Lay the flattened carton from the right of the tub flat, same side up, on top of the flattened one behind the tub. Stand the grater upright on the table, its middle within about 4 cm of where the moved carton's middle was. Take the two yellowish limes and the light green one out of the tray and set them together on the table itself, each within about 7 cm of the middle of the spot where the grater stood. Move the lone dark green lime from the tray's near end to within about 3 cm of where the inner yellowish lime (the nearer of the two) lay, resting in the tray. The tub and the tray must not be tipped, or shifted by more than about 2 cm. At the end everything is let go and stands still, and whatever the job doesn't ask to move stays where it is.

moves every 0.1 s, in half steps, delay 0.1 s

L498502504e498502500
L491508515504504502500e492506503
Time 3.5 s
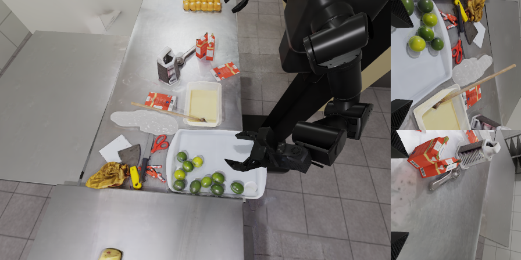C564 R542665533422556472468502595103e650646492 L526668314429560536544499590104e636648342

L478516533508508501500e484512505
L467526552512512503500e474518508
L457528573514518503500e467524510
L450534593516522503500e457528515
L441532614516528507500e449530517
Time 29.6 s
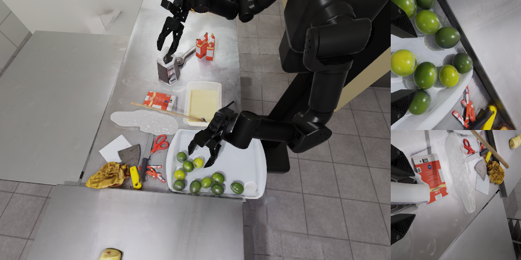C564 R455670444456564437418500557054e563644498 L498697308462582457425500566081e604654330

R502506498500502498460
R500500498500500500465
R500500498500500500479
R500500498500500500479
R500500500500500500479
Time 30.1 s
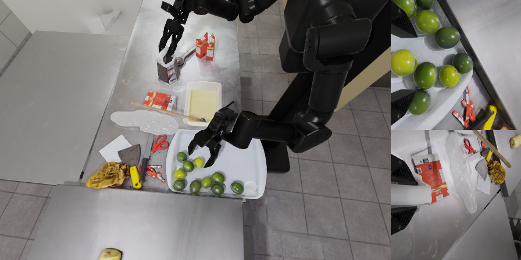C564 R455670444456564437418500557037e563644497 L498697308462582457425500566081e604654330

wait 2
R500488500
R500476500
R500466498e489484521
R496462500e487482523
R496462504
R498462500
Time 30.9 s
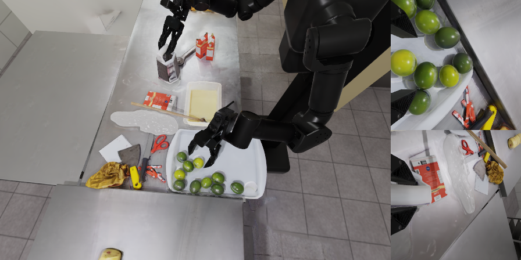C564 R455665444457565437418501558037e561642500 L498697308462582457425500566081e604654330

R500462498
R498462498
R498474498
R498486498
R500494500e499494512
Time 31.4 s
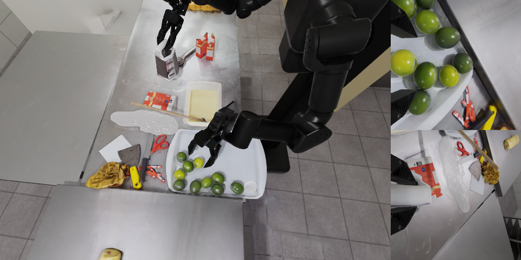C564 R455659444457564437418501557037e560639501 L498697308462582457425500566081e604654330

R500494500e499494512
R498494504
R498496500
hold
hold
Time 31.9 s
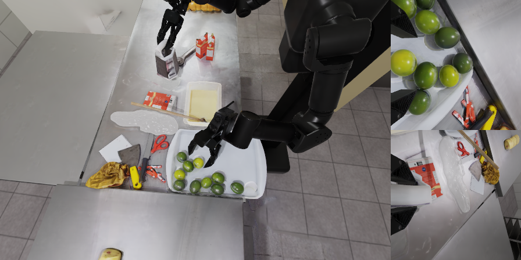C564 R455659444457565437418500557037e559639501 L498697308462582457425500566081e604654330

hold
hold
hold
hold
R508500499500496500490e504502506
R532498496498484502490e517506519
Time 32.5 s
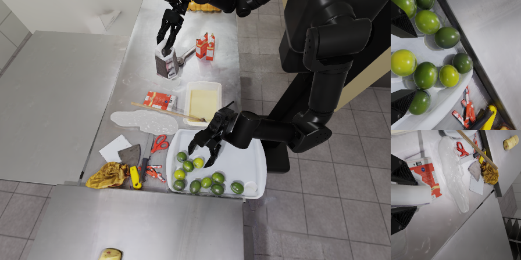C564 R456658444457564437417500556037e561639504 L498697308462582457425500566081e604654330

R566498492494470504490e535510538
R604500493494456504490e552512555
R638502501496446504490e565508568
R671504507500436504490e573500573
R696508517502430502490e579492575
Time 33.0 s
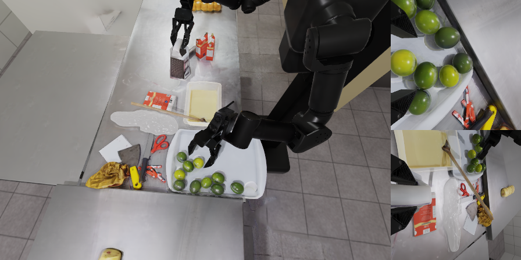C564 R485656441486560421401497516037e572639515 L498697308462582457425500566081e604654330

R710508526504426502490e579484573
R711508540508428499490e575476567
R696508547508432497490e566472560
R666504549508442497490e553470549
R625504544506456496490e540474535
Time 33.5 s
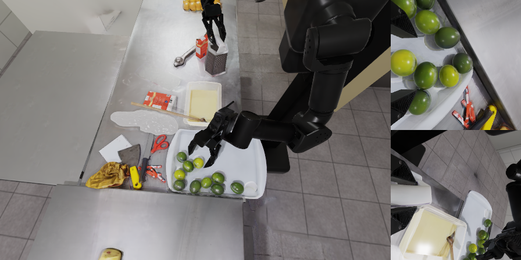C564 R535657450534564431411498454037e587635530 L498697308462582457425500566081e604654330

R576502529504472498490e523484521
R531502512502490498490e511494507
R508500503
hold
hold
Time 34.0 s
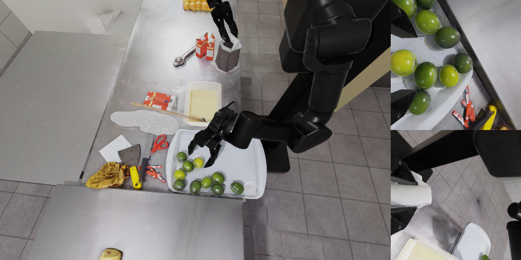C564 R544657454543564436417500444037e592631535 L498697308462582457425500566081e604654330

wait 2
R500512500
R500524500
R500532500e499480516
R502532498e497472520
R502524506
R502522502
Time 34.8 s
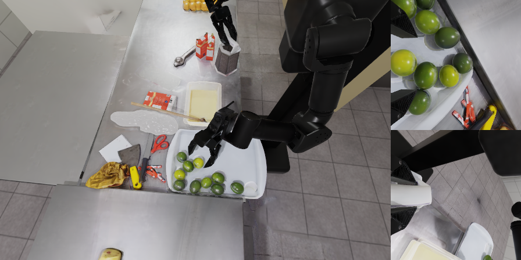C564 R544663454543564436417500444037e592629537 L498697308462582457425500566081e604654330

R500526500e495482512
R500530498e493476514
R502526504
R500522502
R500522500
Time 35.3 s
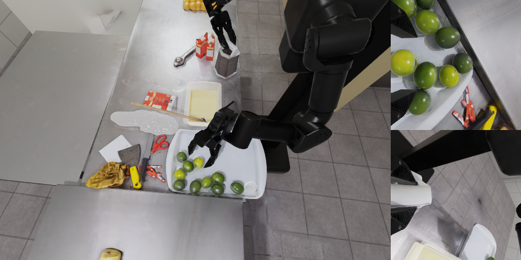C564 R544668454543564436417500444037e591626538 L498697308462582457425500566081e604654330

R502520498e492488507
R502512498e491480511
R500506504
R498504504
R500504502502500500526
